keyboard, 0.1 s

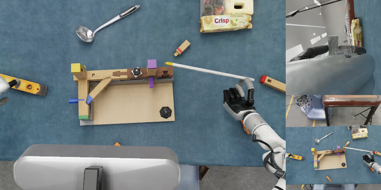R 348 1017 213, 17 -14 98, -18 97 17, 22, tips 4 99 116, -9 120 146, -17 78 93, -35 75 87, -51 83 81. L -408 922 150, 28 96 -1, 65 -18 74, 39, tips -1 87 124, 19 122 151, 18 81 75, 34 84 74, 51 87 68. Camera 1136, 0 99 15, 100 0 0

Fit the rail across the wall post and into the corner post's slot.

R> a4 r13 w8 k2 q3 l2 x22 L> z3
